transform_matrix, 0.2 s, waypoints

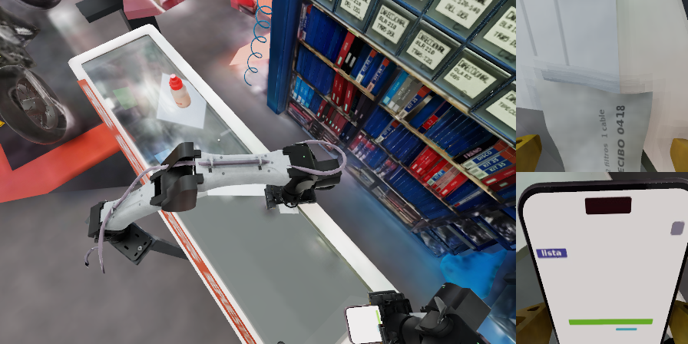R 198 -369 83, -1 0 -100, -77 -64 1, 75. L 347 -44 17, 0 0 -100, 67 -74 0, 82. Camera 120 -89 724, 33 22 -92, 56 -83 0
right matrix: 0.639 -0.769 -0.014 0.198 -0.769 -0.639 0.003 -0.369 -0.011 0.009 -1.000 0.083; gripper: 0.075
left matrix: 0.742 0.670 0.003 0.347 0.670 -0.742 -0.003 -0.044 0.000 0.004 -1.000 0.017; gripper: 0.082

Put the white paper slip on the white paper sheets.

right matrix: 0.641 -0.768 -0.014 0.198 -0.768 -0.641 0.008 -0.368 -0.015 0.006 -1.000 0.083; gripper: 0.058
left matrix: 0.742 0.671 -0.012 0.346 0.671 -0.742 0.013 -0.044 0.000 -0.018 -1.000 0.012
